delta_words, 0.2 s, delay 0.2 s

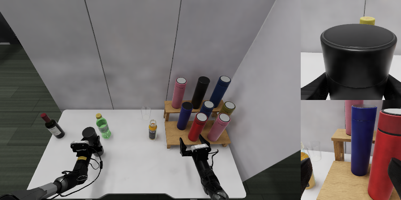R 211 721 375, -19 11 97, 98 2 19, 96. L -313 765 398, -3 27 96, 100 -2 3, 64. Camera 962, 0 75 66, 100 -1 0

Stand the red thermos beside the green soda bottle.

R right 62 down 9 away 6 tipnear 4 cw 14 tipright 1 open 1 L left 113 down 5 away 19 tipaway 2 ccw 28 tipleft 1 close 12
